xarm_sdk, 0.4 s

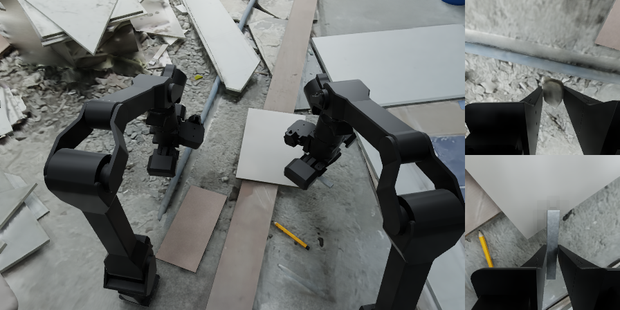R 338 -75 73, 1 0 -100, 87 -48 1, 11. L 308 280 56, 11 10 -99, -97 -21 -13, 21. Camera -117 -5 716, 57 16 -81, 27 -96 0
right.set_servo_cartesian([337.8, -75.1, 73.3, 179.6, -0.5, 61.0])
right.set_gripper_position(109)
left.set_servo_cartesian([307.8, 279.7, 55.6, -172.6, 4.2, -77.5])
left.set_gripper_position(208)

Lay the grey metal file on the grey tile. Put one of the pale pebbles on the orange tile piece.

right.set_servo_cartesian([367.2, -5.7, 77.6, 179.1, -0.8, 84.4])
right.set_gripper_position(0)
left.set_servo_cartesian([197.6, 217.1, 58.4, -172.8, 3.7, -63.0])
left.set_gripper_position(113)
